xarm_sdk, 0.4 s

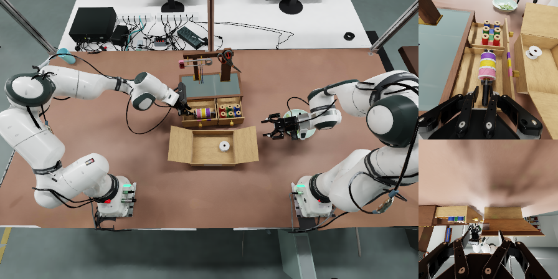R 311 -273 116, 0 93 -38, -100 0 0, 76. L 448 138 75, 0 -55 -84, -99 -11 6, 32. Camera -110 8 1027, 37 1 -93, 0 -100 -1
right.set_servo_cartesian([310.7, -273.0, 116.1, 179.4, 67.7, -90.5])
right.set_gripper_position(734)
left.set_servo_cartesian([447.6, 138.3, 75.3, 175.6, -32.8, -81.6])
left.set_gripper_position(311)

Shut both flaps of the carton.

right.set_servo_cartesian([310.7, -273.1, 116.1, 179.4, 67.7, -90.5])
right.set_gripper_position(732)
left.set_servo_cartesian([437.7, 166.8, 121.7, 174.6, -26.5, -71.4])
left.set_gripper_position(692)
